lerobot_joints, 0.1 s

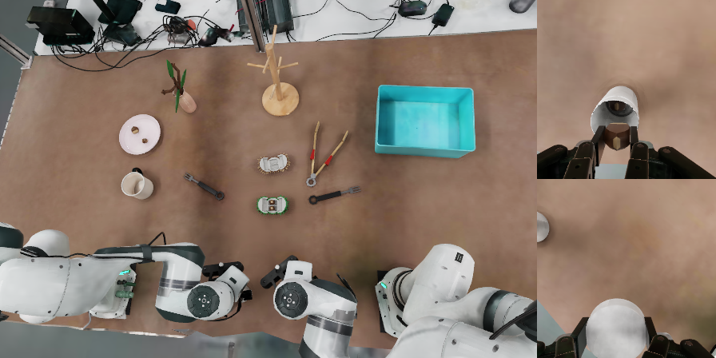R joints 64 -33 32 -163 23 132 36, -25 -194 167, 0 0 -100, 65 -76 0, 60. L joints -85 7 -11 -132 0 138 -104, -44 16 132, -2 1 -100, 17 -99 -2, 29. Camera 31 -244 1247, 27 15 -95, 4 -99 -14
{"right_j1.pos": 64.0, "right_j2.pos": -32.9, "right_j3.pos": 31.6, "right_j4.pos": -163.0, "right_j5.pos": 23.0, "right_j6.pos": 131.5, "right_j7.pos": 36.0, "right_grip.pos": 68, "left_j1.pos": -84.7, "left_j2.pos": 7.2, "left_j3.pos": -10.9, "left_j4.pos": -132.5, "left_j5.pos": -0.5, "left_j6.pos": 137.8, "left_j7.pos": -103.6, "left_grip.pos": 33}

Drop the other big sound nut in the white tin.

{"right_j1.pos": 64.0, "right_j2.pos": -32.9, "right_j3.pos": 31.6, "right_j4.pos": -163.0, "right_j5.pos": 23.0, "right_j6.pos": 131.5, "right_j7.pos": 36.0, "right_grip.pos": 23, "left_j1.pos": -85.3, "left_j2.pos": 6.5, "left_j3.pos": -10.8, "left_j4.pos": -134.0, "left_j5.pos": 1.4, "left_j6.pos": 138.8, "left_j7.pos": -106.0, "left_grip.pos": 0}
